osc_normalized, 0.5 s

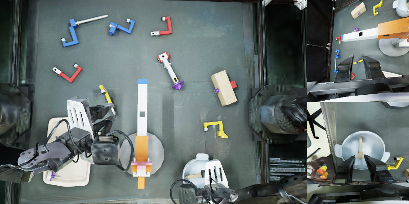R -210 -207 42, -5 4 -100, 99 10 -4, 29. L 5 80 188, 41 -55 -73, -89 -6 -46, 25. Camera -3 -2 699, 7 -5 -100, 0 -100 5

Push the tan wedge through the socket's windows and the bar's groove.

[-0.001, 0.006, -0.078, 0.000, 0.000, 0.000, 0.17, 0.000, 0.000, 0.000, 0.000, 0.000, 0.000, 0.24]
